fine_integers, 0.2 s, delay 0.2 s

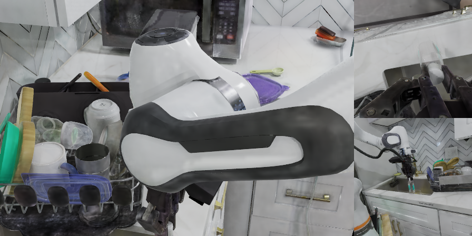R 358 91 145, 3 -4 -100, -42 91 -5, 24. Camera -69 412 689, 66 -53 -53, -63 -78 0
35780,9142,14482,-6757,30442,-674,2350

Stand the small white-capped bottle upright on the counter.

35886,8988,13872,-6699,30495,-682,0
